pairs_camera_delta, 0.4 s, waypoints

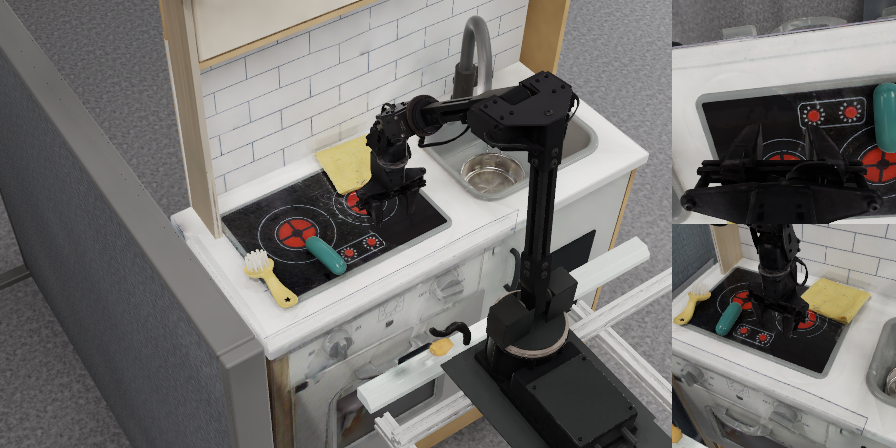R 74 -18 1369, 2 67 74, -90 34 -28, 35. Camera 1108, 0 -68 -73

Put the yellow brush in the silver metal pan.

position x=-156 y=+65 z=-66 rotation rx=+0.2 ry=-9.6 rz=-8.3 grip=+1
